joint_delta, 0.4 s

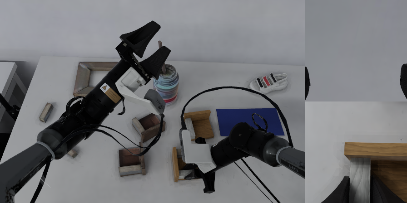R joints 27 105 -55 46 44 -104, 256 -49 30, -7 49 -87, 99 12 -1, 17. L joints -22 91 -58 26 -54 62, 405 51 374, 68 -65 35, 25 -25 -94, 84. Camera -5 38 762, 56 3 -83, 6 -100 0

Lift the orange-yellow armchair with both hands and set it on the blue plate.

R499487484476523527496 L500500500500500500499
